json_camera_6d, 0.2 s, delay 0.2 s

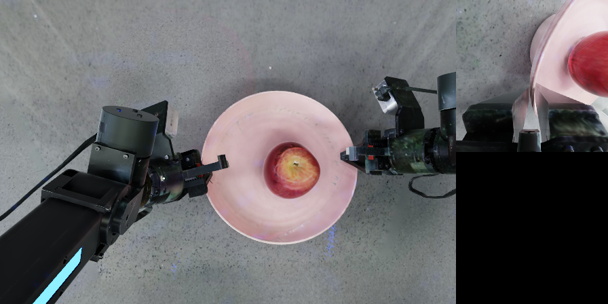R 180 6 653, -56 4 83, -83 -4 -55, 6. L -33 32 643, 52 -7 85, -82 23 52, 6. Camera 719, 0 -22 -98
{"right": {"position": [0.180, 0.006, 0.653], "rotation": [-0.010, 0.998, -0.056, -0.832, -0.040, -0.554], "gripper": 0.006}, "left": {"position": [-0.033, 0.032, 0.643], "rotation": [0.231, 0.971, -0.067, -0.821, 0.231, 0.522], "gripper": 0.006}}

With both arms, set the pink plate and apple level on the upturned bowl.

{"right": {"position": [0.179, 0.010, 0.662], "rotation": [-0.008, 0.998, -0.055, -0.829, -0.037, -0.559], "gripper": 0.024}, "left": {"position": [-0.033, 0.036, 0.653], "rotation": [0.226, 0.972, -0.067, -0.822, 0.227, 0.522], "gripper": 0.024}}
